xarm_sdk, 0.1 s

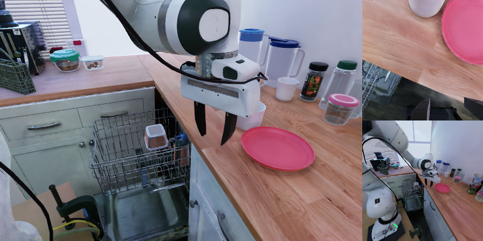R 438 25 89, 1 -6 -100, 11 -99 6, 61. Camera 114 -257 389, 52 67 -52, 79 -62 -1
arm.set_servo_cartesian([438.5, 24.9, 88.7, 176.5, -0.3, 6.2])
arm.set_gripper_position(669)

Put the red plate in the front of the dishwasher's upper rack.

arm.set_servo_cartesian([473.5, 23.5, 87.6, 168.3, -0.3, 21.2])
arm.set_gripper_position(480)
